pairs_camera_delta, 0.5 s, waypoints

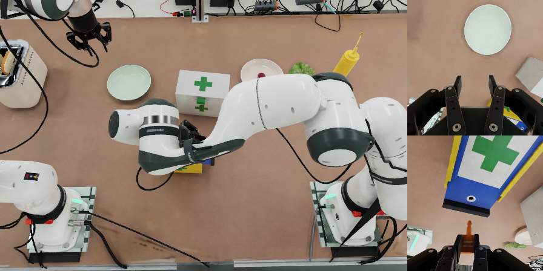R 4 21 957, 64 14 75, -31 -85 42, 21. L -364 -294 969, 1 44 90, 94 -32 15, 49. Camera 1070, 0 -44 -90

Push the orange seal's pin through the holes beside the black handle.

R: position x=-6 y=+12 z=+21 rotation rx=+0.9 ry=+1.1 rz=-0.9 grip=-21 | L: rotation rx=+0.0 ry=+0.1 rz=-0.4 grip=+1
